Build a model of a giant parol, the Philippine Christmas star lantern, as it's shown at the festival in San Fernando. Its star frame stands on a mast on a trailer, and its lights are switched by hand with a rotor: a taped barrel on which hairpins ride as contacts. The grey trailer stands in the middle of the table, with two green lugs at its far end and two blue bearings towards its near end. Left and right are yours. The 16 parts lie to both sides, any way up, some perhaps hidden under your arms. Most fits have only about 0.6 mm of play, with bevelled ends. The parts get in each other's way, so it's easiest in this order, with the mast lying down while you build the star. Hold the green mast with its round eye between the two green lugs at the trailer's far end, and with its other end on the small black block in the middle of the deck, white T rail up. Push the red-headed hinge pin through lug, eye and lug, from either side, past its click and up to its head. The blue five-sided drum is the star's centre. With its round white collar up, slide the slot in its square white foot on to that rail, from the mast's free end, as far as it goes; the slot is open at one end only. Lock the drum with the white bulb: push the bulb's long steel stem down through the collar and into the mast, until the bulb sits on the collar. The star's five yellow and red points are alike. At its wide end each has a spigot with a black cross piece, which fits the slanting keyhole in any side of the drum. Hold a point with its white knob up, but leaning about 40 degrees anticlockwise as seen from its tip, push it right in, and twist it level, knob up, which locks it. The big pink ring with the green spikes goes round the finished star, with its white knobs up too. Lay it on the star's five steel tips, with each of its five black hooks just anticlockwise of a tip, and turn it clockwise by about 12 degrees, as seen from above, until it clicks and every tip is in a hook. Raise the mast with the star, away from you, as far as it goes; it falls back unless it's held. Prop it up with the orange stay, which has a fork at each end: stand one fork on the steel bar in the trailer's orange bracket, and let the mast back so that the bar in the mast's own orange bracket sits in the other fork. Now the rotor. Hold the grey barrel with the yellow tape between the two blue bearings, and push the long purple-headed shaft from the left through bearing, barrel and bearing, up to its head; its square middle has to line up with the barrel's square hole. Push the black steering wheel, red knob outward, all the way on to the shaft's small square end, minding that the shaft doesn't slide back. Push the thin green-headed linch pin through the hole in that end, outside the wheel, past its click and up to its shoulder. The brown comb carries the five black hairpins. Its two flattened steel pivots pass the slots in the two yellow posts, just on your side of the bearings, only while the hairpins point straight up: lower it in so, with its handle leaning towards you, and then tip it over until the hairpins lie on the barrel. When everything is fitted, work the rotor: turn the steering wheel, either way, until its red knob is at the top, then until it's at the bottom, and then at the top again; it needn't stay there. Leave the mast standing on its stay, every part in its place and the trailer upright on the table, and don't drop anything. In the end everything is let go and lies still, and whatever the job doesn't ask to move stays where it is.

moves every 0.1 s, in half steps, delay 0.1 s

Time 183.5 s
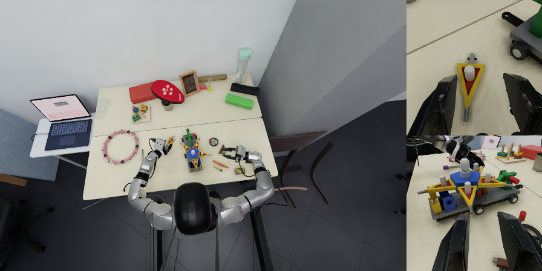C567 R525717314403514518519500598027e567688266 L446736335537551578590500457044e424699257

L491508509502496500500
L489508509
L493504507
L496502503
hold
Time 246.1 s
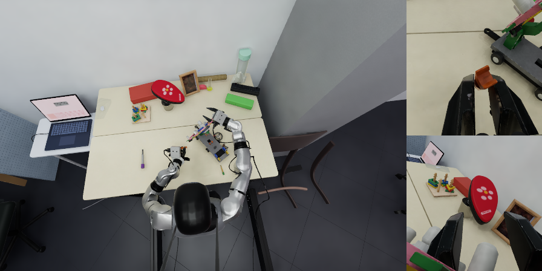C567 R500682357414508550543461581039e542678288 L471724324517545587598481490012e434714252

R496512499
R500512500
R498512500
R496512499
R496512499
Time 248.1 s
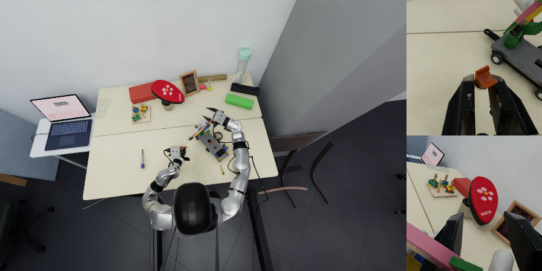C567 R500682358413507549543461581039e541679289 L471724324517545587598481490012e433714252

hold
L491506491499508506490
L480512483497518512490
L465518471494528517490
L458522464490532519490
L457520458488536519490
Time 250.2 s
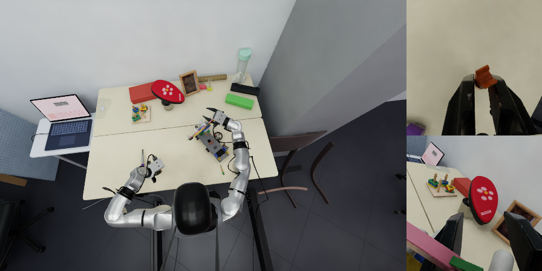C567 R500683358413508549543461581039e541679289 L439730289532592523553503415012e414676238

L461514471483520522490
L466524480488514517490
L484526496493506509490
L497524506
L507520511
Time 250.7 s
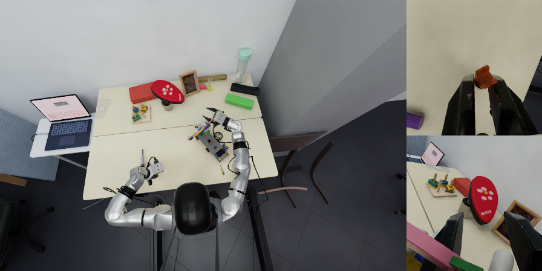C567 R500683358413508549543461581039e541679289 L436734285525596511541500409012e414677239

L507518511499494504490
L509518511501494504490
L513524510
L511530509
L507532509
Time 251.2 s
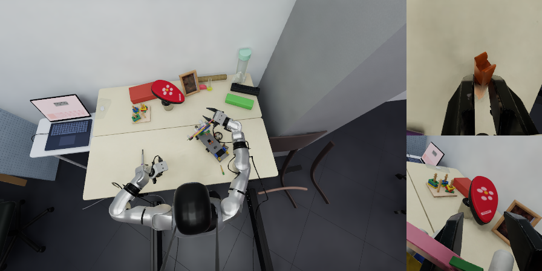C567 R500683358413508549543461581039e541679289 L440737288525596512541500409012e415682243

L501532506498496504490
L496530503498494504490
L492526501498494504490
L488520498497494506490
L488520498497494506490
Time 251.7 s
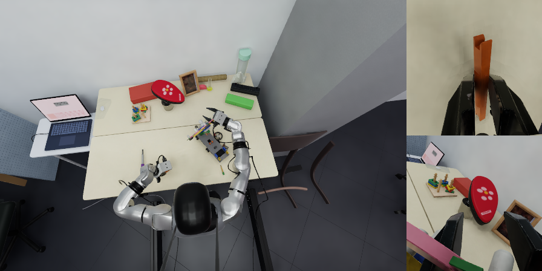C567 R500683358413508549543461581039e541679289 L444742289526596512540500408012e416687246

L488522498497492506490
L488524498498492504490
L486524498498494504490
L486520496498494504490
L485516494498494504490
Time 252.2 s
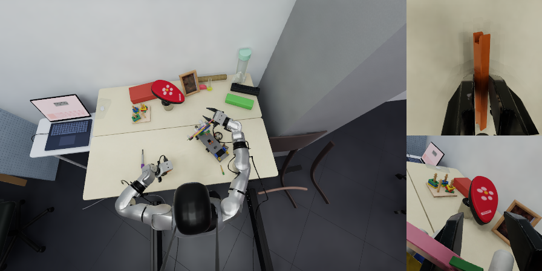C567 R500683358413508549543461581039e541679289 L444745290525596512540501409012e416689247

L485510494498494504490
L487510494496494503490
L487508494496494503490
L487508494496494503490
L487508494498496504490
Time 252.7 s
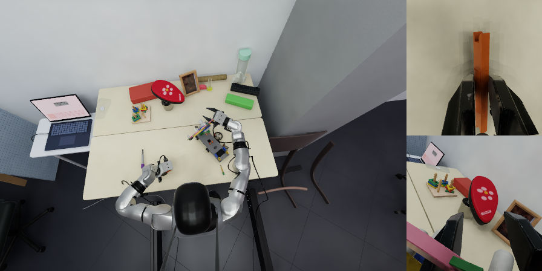C567 R500683358413508549543461581039e541679289 L444745290525596512541501409012e416689247

L487508494498496504490
L489506495
L489506495
L489506495
L489506495498496502520
L489506495498496502520
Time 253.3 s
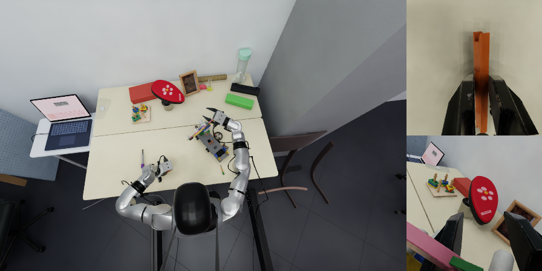C567 R500683358413508549543461581039e541679289 L444746290524596512541501409014e416689247

L490502497498496502515
L498496504
L498498504
L499498504
hold
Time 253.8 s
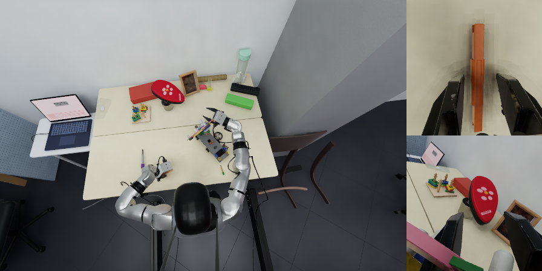C567 R500683358413508549543461581039e541679289 L442747289523597511543500410030e416689247

hold
hold
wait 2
L496484499
L492470497
L506454503502498496500
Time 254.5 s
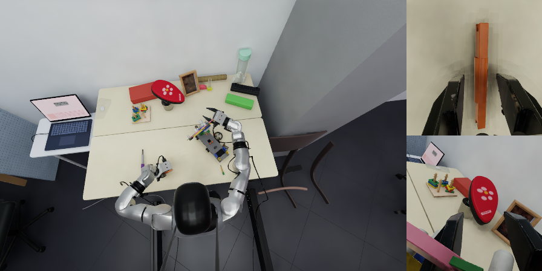C567 R500683358413508549543461581039e541679289 L441745289522597512543501410031e416689247

L525448509505496489500
L548460520510492483500
L563474526511490479500
L570482533513490479500
L570486535510492481500
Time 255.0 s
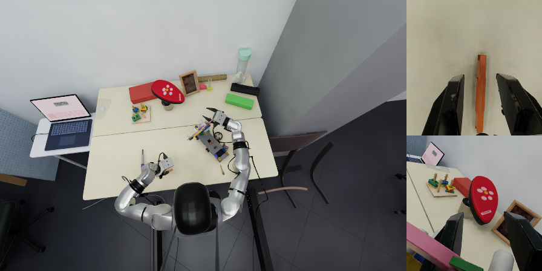C567 R500683358413508549543461581039e541679289 L450737294531593519547502412031e417689249

L570490535510492481500
L568492533510492483500
L566494535510492483500
L566494537510492481500
L566496537510494481500
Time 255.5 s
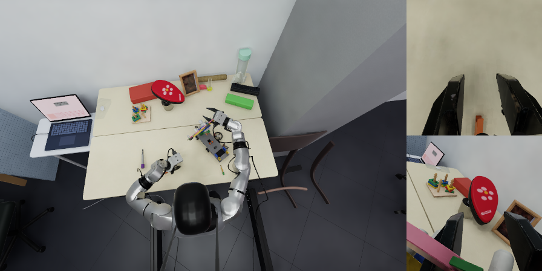C567 R500683358413508549543461581039e541679289 L466735302544585529551503414031e423697257

L566494535510494483500
L570494535510494483500
L568494535510494483500
L568494535512492483500
L570492537512492483500
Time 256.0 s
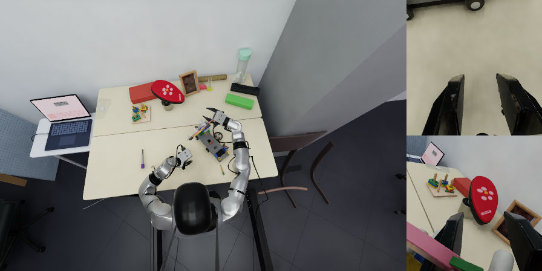C567 R500683358413508549543461581039e541679289 L483734309554576537555501416031e433706263

L572492537514494484500
L570494537514494484500
L572496535514494482500
L571496531514494484500
L550498520509496489500
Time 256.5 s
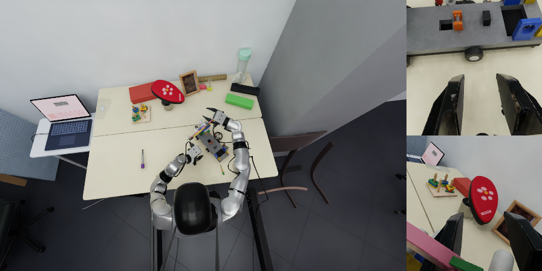C567 R500683358413508549543461581039e541679289 L498733317562563547560500420031e444711266

L541502513507498491500
L541502509507500491500
L543502509507500491500
L537502507507498493500
L532502504505500495500
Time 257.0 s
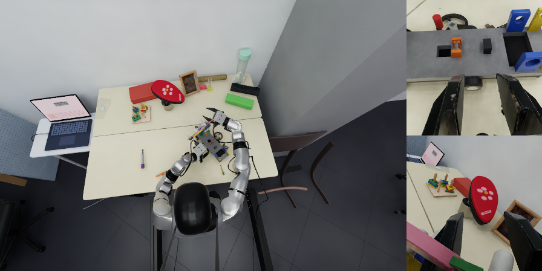C567 R500683358413508549543461581039e541679289 L506733322564556553563500423031e450713266

L530500502505500495500
L528500500505502495500
L528496500507502495500
L526500499505502495500
L527500497504502497500
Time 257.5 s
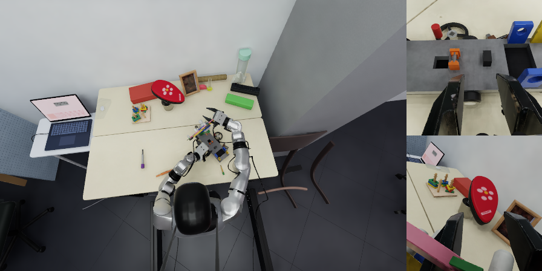C567 R500683358413508549543461581039e541679289 L509733324564552556565500424031e453714266

L523500495
L517498492
L515496492
L515496490
L515496490
L515496490
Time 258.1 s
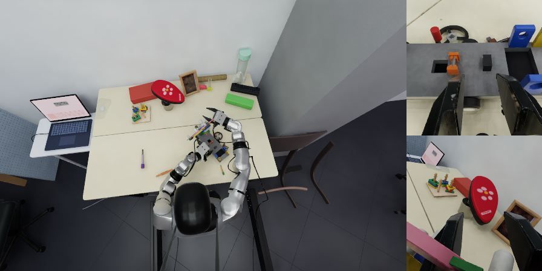C567 R500683358413508549543461581039e541679289 L511734325564551557566501425031e454714266

L511496491
L507498495
L504498497
hold
hold
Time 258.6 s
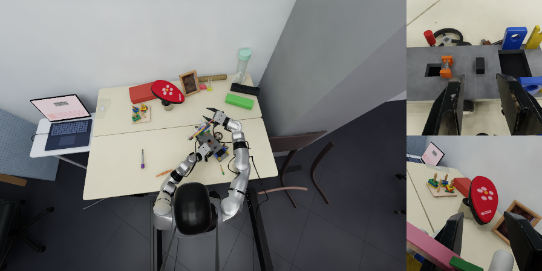C567 R500683358413508549543461581039e541679289 L512733324566551556565501424031e455715266

hold
hold
L511512507498500498492
L518520514498500498492
L514518516500500500495
L512512518
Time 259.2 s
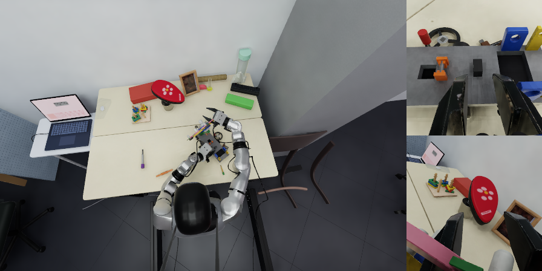C567 R500683358413508549543461581039e541679289 L514735325566551556565499424023e456715266

L514510516
L514510514
L509508511
L509504511
L509504511
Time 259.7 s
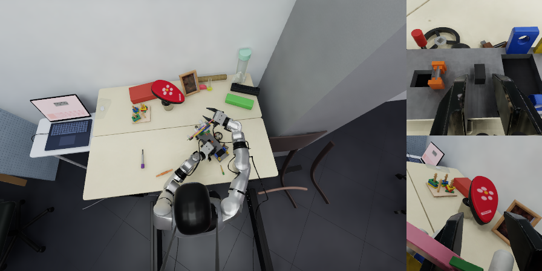C567 R500683358413508549543461581039e541679289 L517738327566551556565499424023e459714268

L510504513
L510504513
L507502509
L501500504
hold
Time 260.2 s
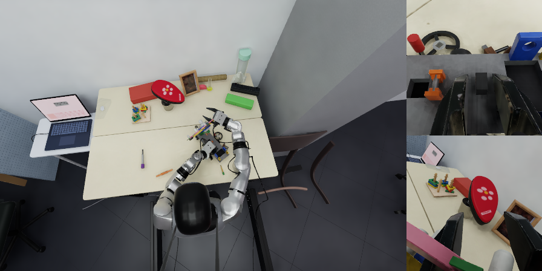C567 R500683358413508549543461581039e541679289 L519739329566550556565499424023e461713269

hold
L500500502500502500478
L500500502500502500478
L500500502500500500491
L500500502500500500491
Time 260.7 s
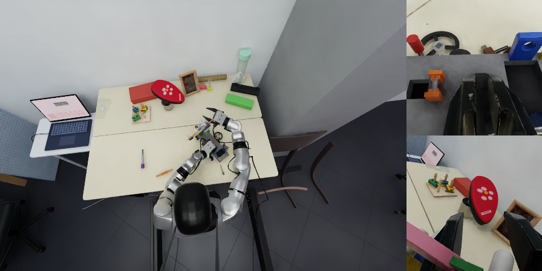C567 R500683358413508549543461581039e541679289 L519739329567550555564499423010e461712269

L500500502500500500491
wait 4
R500502500 L496500501
L494500499500502500491
R498502502 L490500499
R496502501500504502500 L486498496500506500491
R496500501 L482498498500506500491
R488500497500504500500 L480498499500506500491
R488500498500506500500 L478498501
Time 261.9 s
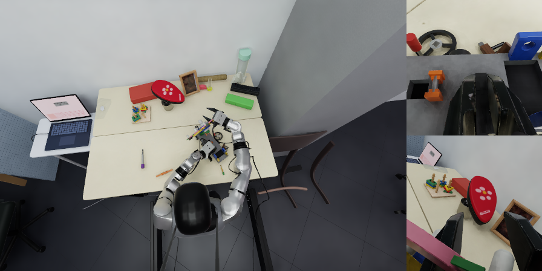C567 R500683358414507551545461580039e542679288 L518739327569550552560500420010e459712269

R486502498500506498500 L475498503502504500491
R486502498500506500500 L473498505
R486504498 L471500504502502500491
R486504496498502500500 L473498509
R486506496498504498500 L470498510500498500491
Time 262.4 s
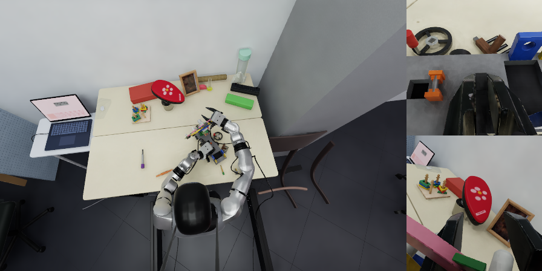C567 R499682358417506556550460577039e545678287 L516739325572550547555500416010e456712269

R484506496498504498500 L468500510500498500491
R482506496500504498500 L465500510502500500491
R484506496 L468498512
R483506494498502500500 L466498512502496500491
R483506494498502500500 L464500512502496502491
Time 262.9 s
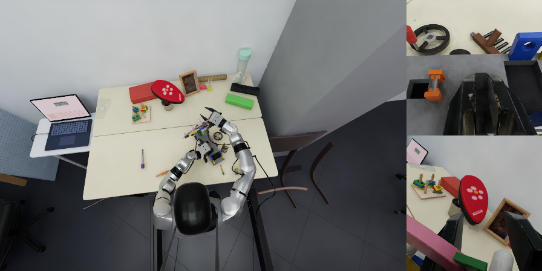C567 R498682358420505560553460574039e547678287 L514739324575550543550499414010e454712268

R481506492498502500500 L464498512502498502491
R485508494 L470500514
R487508494 L476500515502494500491
R489508495 L478500517502492500491
R489508495 L478500517502490502491
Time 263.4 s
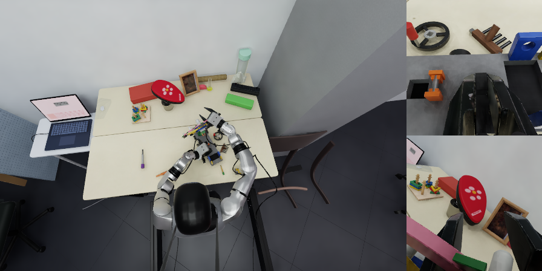C567 R497681358422505563556460573039e548677286 L512739323576550541548499412010e452712268

R489508495 L478500517500490502491
R491508495 L478500517502490502491
R489508495 L478500517502490502491
R489508495 L478500517502492502491
R489508495498498498500 L474500515502492502491
R489506493 L470500514500494502491
R487506492498500498500 L464498512
R487504492498502498500 L462500511500496502491
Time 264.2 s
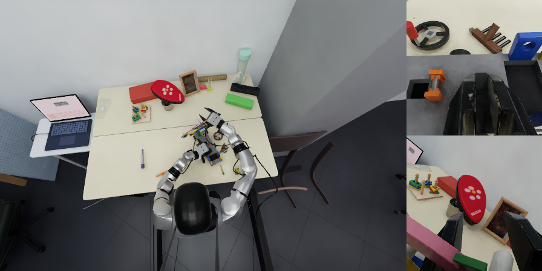C567 R496682358423505563556460572039e548677286 L511739323577550540547499412010e451712268

R487504492 L462498511
R487502492498502500500 L465498510502496500491
R487502492498504500500 L463498509502496500491
R485502492 L463498509502498500491
R487500494498502500500 L465500510
